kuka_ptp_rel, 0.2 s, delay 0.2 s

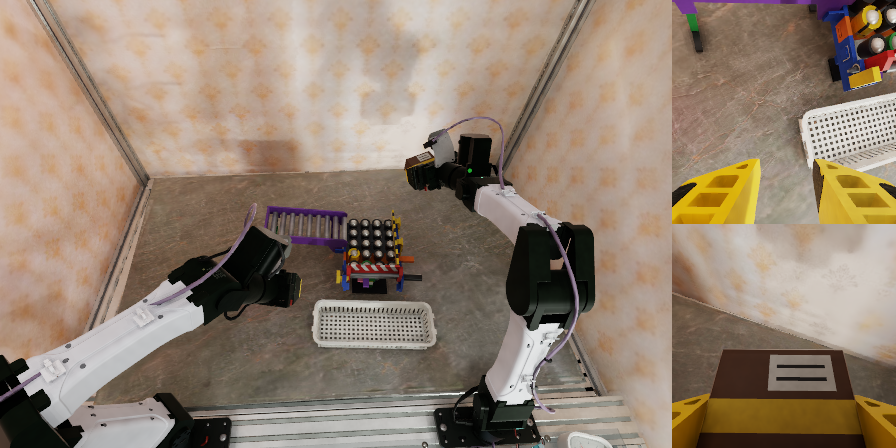R joints 0 110 84 -4 -18 -14, 557 -253 213, 83 31 -47, 38 -92 6, 72. L joints -39 72 58 -43 -4 -29, 243 95 180, 46 -32 -83, -27 -94 21, 32. Camera -119 16 833, 62 -4 -78, -5 -100 2

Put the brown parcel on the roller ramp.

R: PTP_REL {A1 1.74, A2 1.03, A3 2.61, A4 -1.75, A5 -1.62, A6 -0.83}
R: GRIP(30.9)
L: GRIP(31.8)
